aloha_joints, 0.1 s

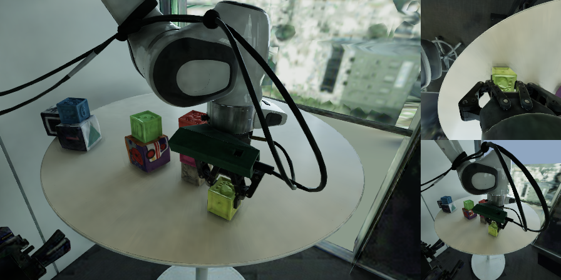R joints -11 19 -13 -130 9 149 -34, 492 -220 33, 1 1 -100, -7 100 1, 50. Camera 146 -404 386, 73 47 -49, 56 -83 4
[-0.194, 0.339, -0.224, -2.267, 0.160, 2.597, -0.590, 0.57]

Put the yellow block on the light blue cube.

[-0.171, 0.175, -0.258, -2.251, 0.071, 2.416, -0.526, 0.11]
